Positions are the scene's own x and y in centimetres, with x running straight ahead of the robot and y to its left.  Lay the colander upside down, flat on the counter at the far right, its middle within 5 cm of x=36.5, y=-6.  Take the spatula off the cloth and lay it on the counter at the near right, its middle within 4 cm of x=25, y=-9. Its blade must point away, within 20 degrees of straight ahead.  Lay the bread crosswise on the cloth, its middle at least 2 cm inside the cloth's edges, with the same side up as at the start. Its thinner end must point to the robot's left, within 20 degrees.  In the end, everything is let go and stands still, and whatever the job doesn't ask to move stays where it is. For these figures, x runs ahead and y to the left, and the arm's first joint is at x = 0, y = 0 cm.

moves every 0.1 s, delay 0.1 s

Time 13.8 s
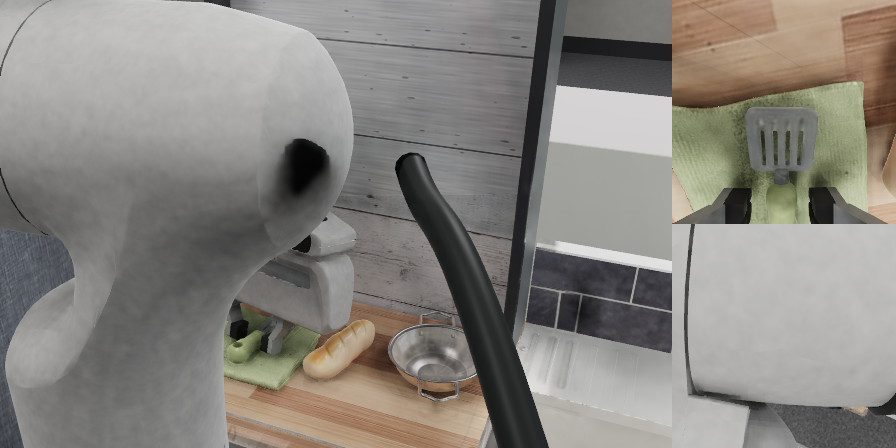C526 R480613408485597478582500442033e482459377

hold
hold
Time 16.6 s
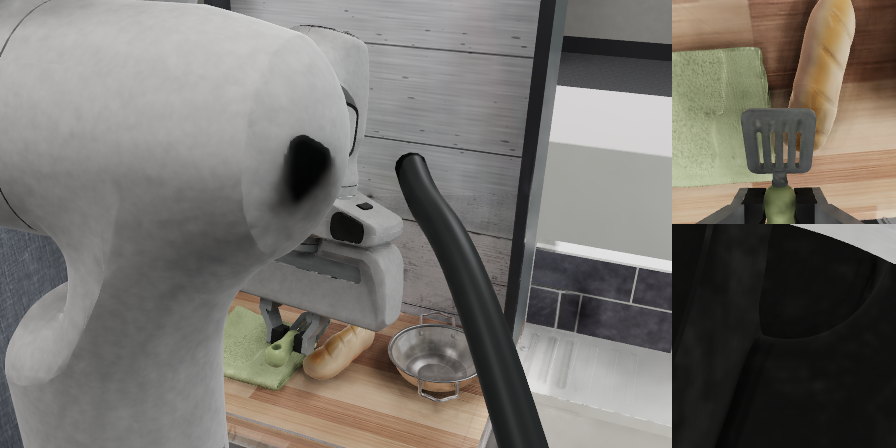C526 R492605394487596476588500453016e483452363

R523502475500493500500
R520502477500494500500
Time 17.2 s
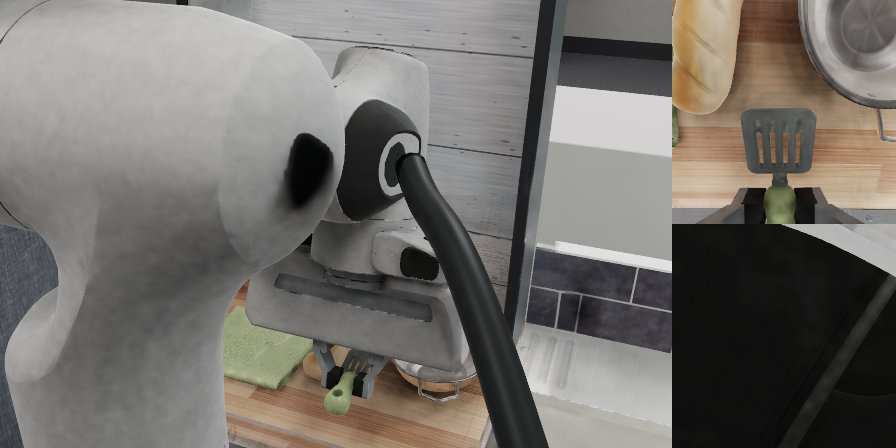C526 R505607381490596475593500463016e488452360

R506507495
R505509496501499500500
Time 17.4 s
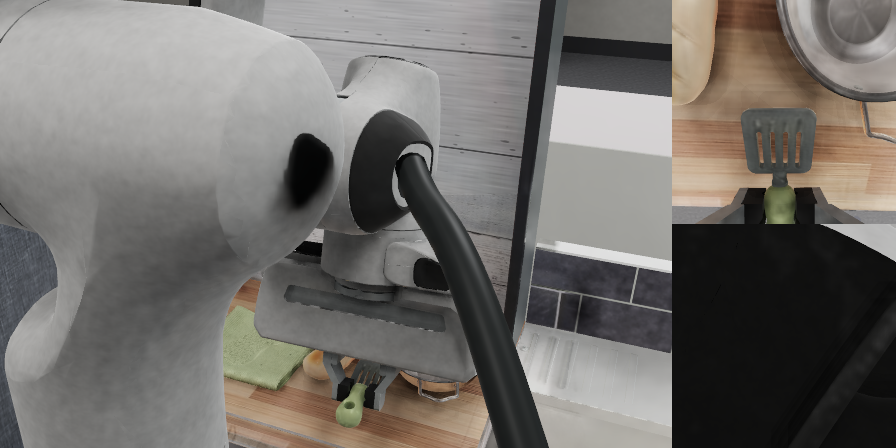C526 R506608379490596475594500465016e490453361

R507511494
R506508496501499500500
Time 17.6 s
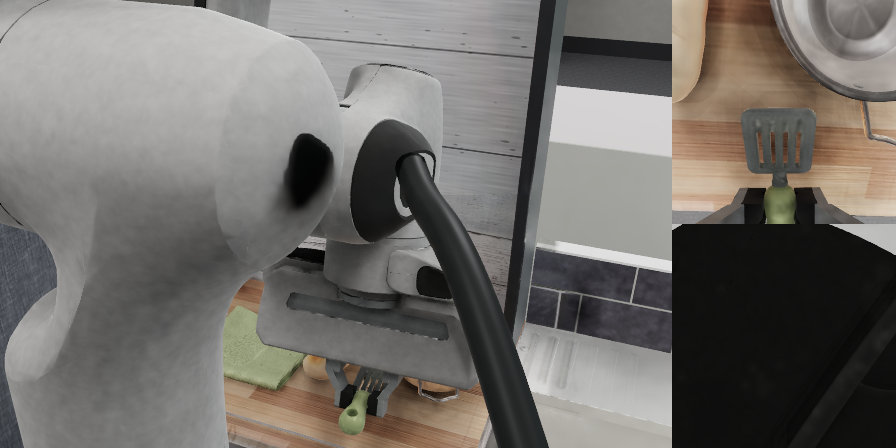C526 R507610378491596475594500465016e491454363

R503506499
R501507500
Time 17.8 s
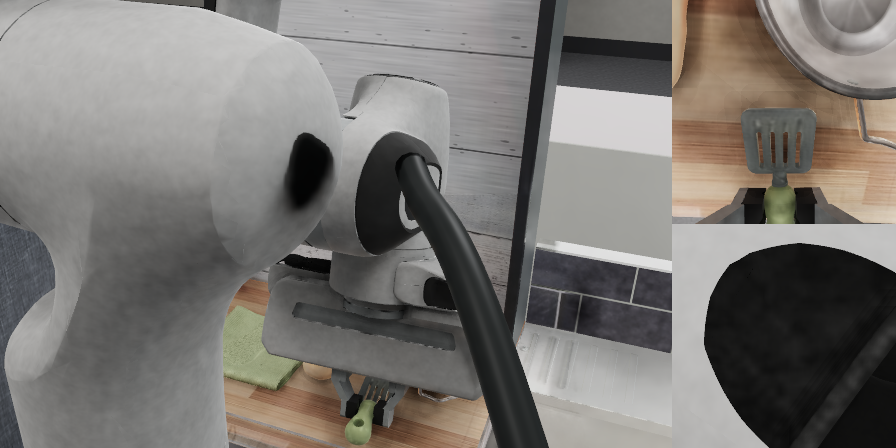C526 R508611377491597476594500466016e493455365

R500509500
R501508501
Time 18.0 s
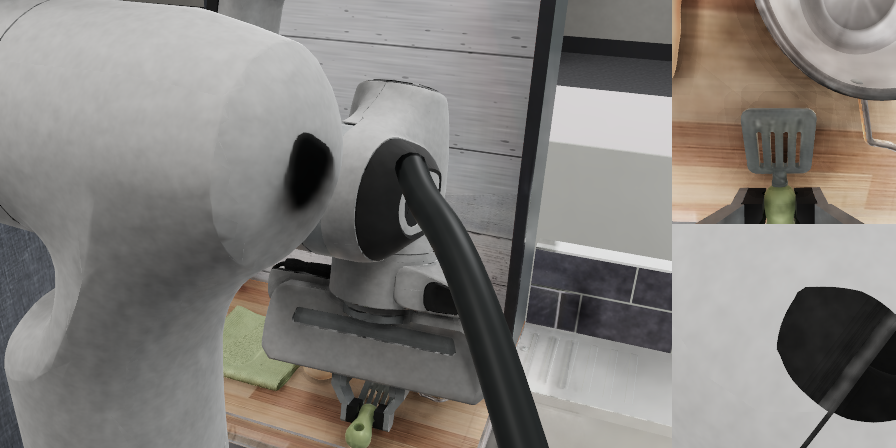C526 R508612377491597476594500466016e494456366

R500506501
R500505500
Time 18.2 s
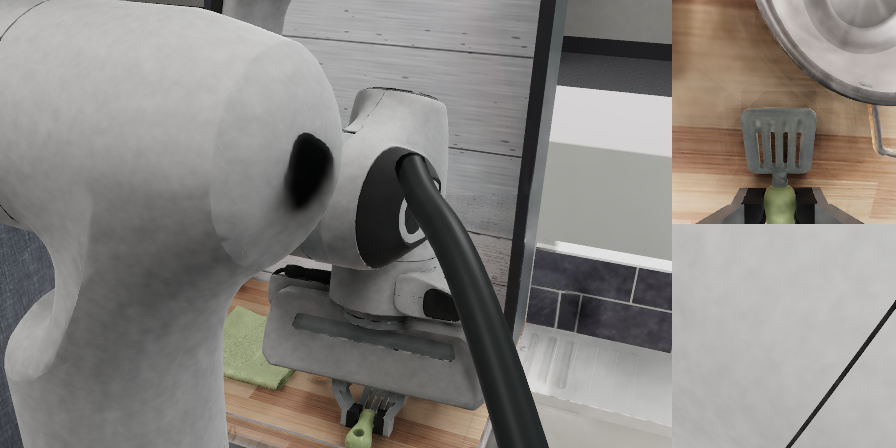C526 R508614377491597476594500466016e495457368

R500504500
R501502501
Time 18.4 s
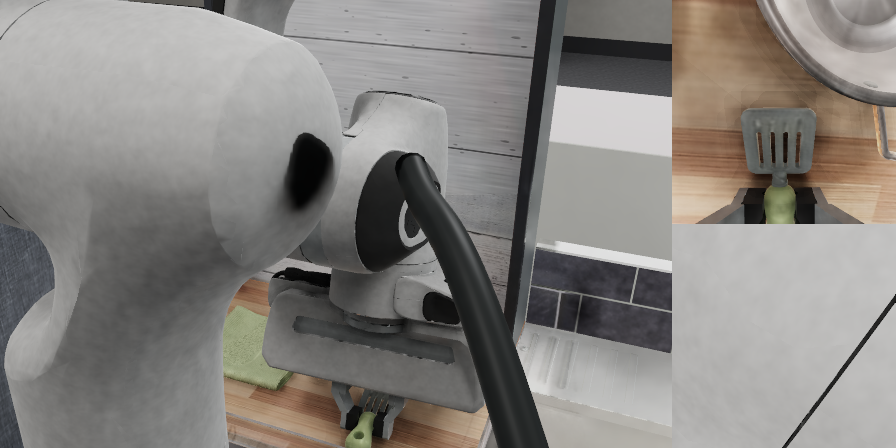C526 R508614377491597476594500466016e495458369

hold
hold
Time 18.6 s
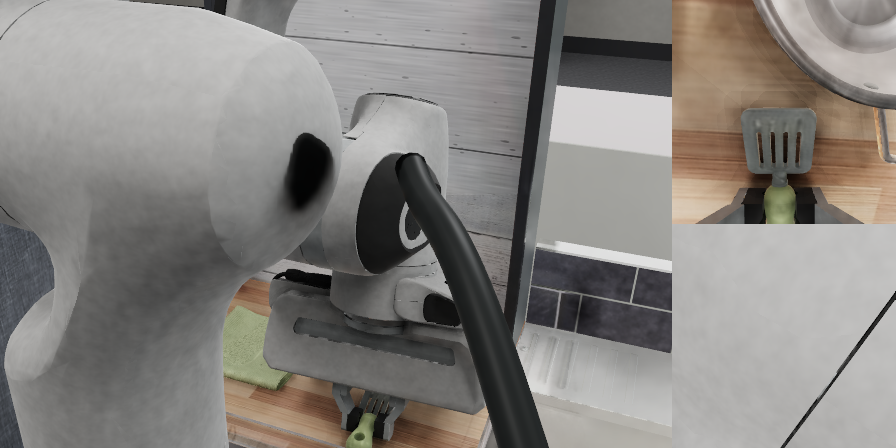C526 R508615377491597476594500466016e495458369

hold
hold
R500502500
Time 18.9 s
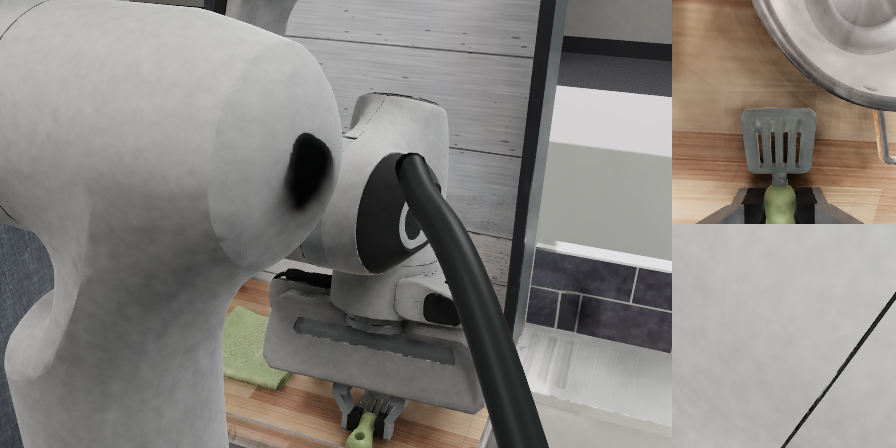C526 R508615377491597476594500466016e495458369

R500503499499500499500
R500503500499500499517
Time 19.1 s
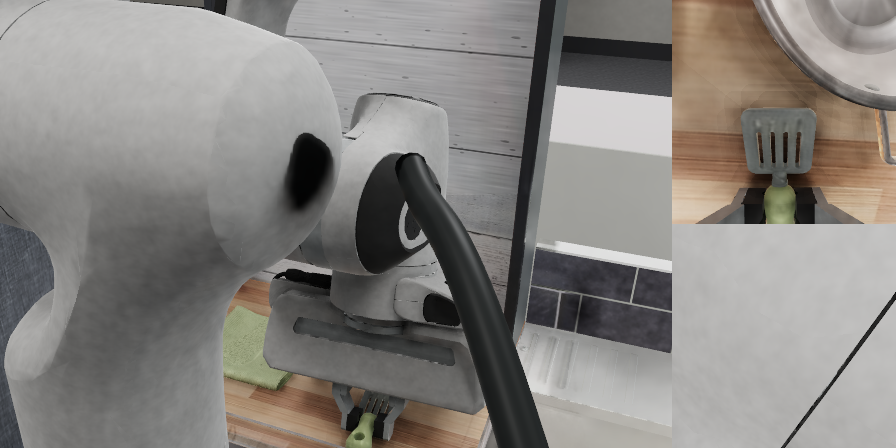C526 R508615377491597476594500466016e495458370

R500501501500500499517
R500501500500500500512
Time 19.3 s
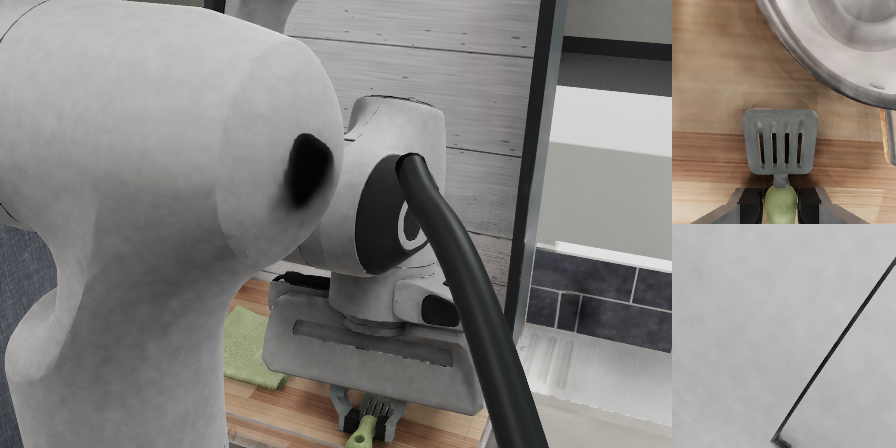C526 R508615377492596475594499466026e495459370

hold
hold
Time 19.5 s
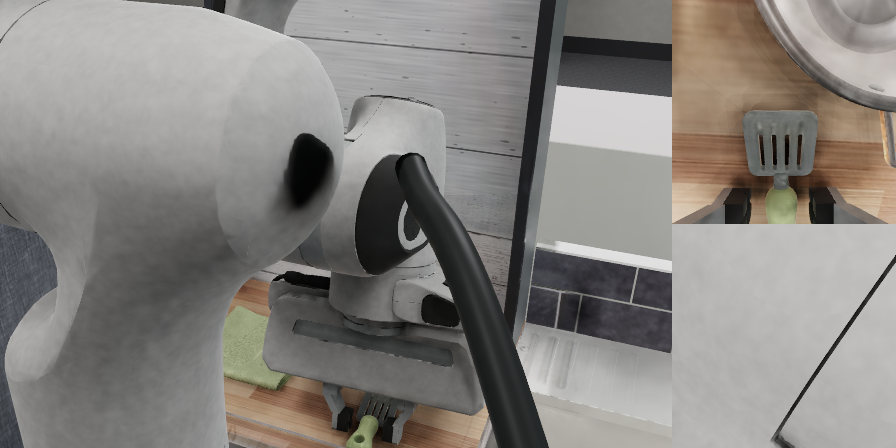C526 R508615377492596475594499466033e495459371

hold
hold
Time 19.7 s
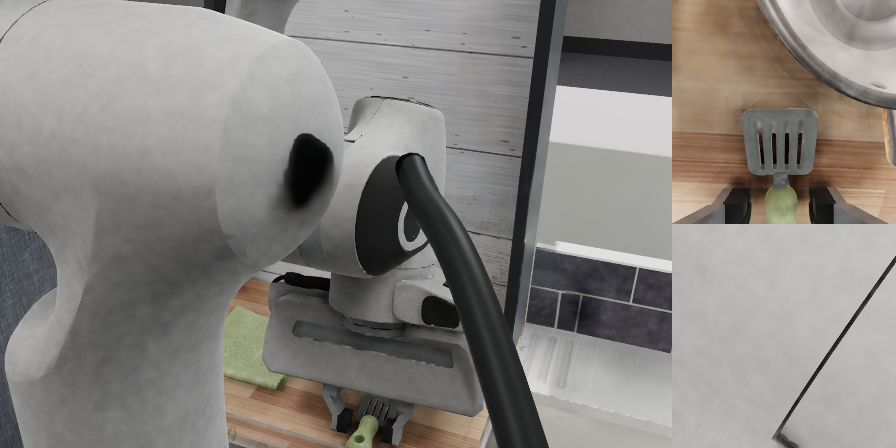C526 R508615377491596475594499466033e495459371

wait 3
R500494502
R500488503
R498476510500503500525
